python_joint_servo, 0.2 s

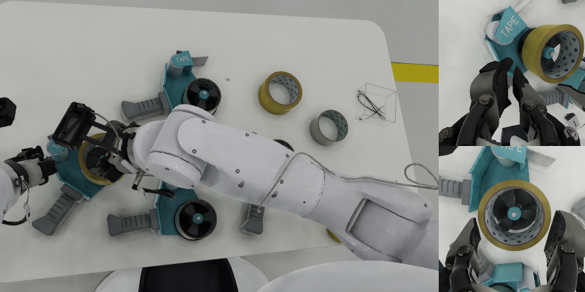R joints -43 -99 16 -69 -53 6 61, 336 229 113, 17 47 -87, 91 -42 -5, 76. L joints 113 -23 -86 -116 2 20 -34, 315 328 122, 40 -27 -88, 13 -93 34, 0. Camera 161 205 848, 24 -25 -94, -6 -97 24
right.servo_j([-0.746, -1.730, 0.284, -1.197, -0.926, 0.099, 1.065])
right.gripper.move(0.076)
left.servo_j([1.971, -0.406, -1.505, -2.018, 0.027, 0.351, -0.595])
left.gripper.move(0.000)

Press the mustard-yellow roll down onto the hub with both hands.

right.servo_j([-0.818, -1.661, 0.366, -1.291, -0.887, 0.218, 1.057])
right.gripper.move(0.034)
left.servo_j([1.841, -0.479, -1.352, -2.080, 0.094, 0.457, -0.597])
